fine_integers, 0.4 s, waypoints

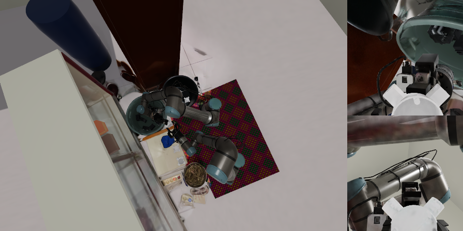R 454 -205 381, -57 69 45, 57 -7 82, 51. L 446 -193 387, 34 -89 -29, 75 45 -48, 76. Camera 450 -31 1459, -6 -21 -98, -95 30 -1
45352,-20462,38051,1852,-12879,-18093,5143,44642,-19295,38665,6803,19312,-11528,7621

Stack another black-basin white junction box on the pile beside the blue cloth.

45341,-20503,38053,1865,-12872,-18094,1132,44655,-19412,38466,6838,19361,-11471,1202
